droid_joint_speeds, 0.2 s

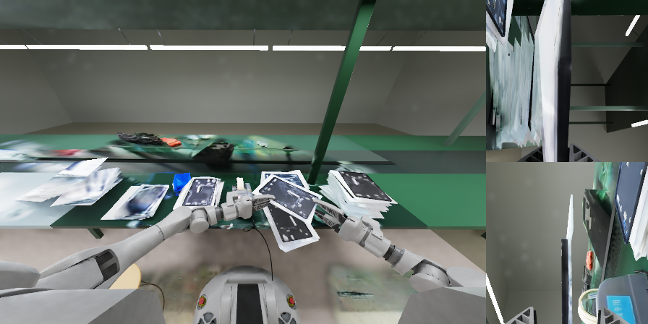R joints -103 -48 16 -85 115 -48 38, 317 -305 192, 79 62 0, 0 0 -100, 42. L joints 50 38 46 -83 -118 38 -20, 358 -116 194, 32 -95 -1, -1 -1 100, 9. Base. Camera -119 25 672, 87 0 -50, 0 -100 0

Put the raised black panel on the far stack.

[-0.36, 0.51, 0.14, -0.73, 0.19, 0.65, -0.62, 0.63, 0.48, 0.01, -0.16, -0.58, -0.09, -0.70, 0.35, 1.00, 0.000, 0.000, 0.00]
